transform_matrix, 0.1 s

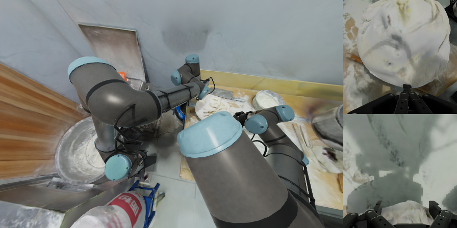R 281 -405 93, 15 26 -95, -83 55 2, 88. L 471 -199 115, -28 -30 -91, -77 64 3, 0. Camera 61 0 770, 39 1 -92, 1 -100 -1
right matrix: -0.530 -0.834 0.154 0.281 -0.792 0.552 0.261 -0.405 -0.303 0.017 -0.953 0.093; gripper: 0.088
left matrix: -0.574 -0.770 -0.279 0.471 -0.711 0.637 -0.298 -0.199 0.407 0.027 -0.913 0.115; gripper: 0.000

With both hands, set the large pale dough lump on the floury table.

right matrix: -0.548 -0.819 0.169 0.272 -0.775 0.573 0.266 -0.418 -0.314 0.015 -0.949 0.087
left matrix: -0.598 -0.748 -0.289 0.463 -0.683 0.664 -0.304 -0.229 0.419 0.016 -0.908 0.115
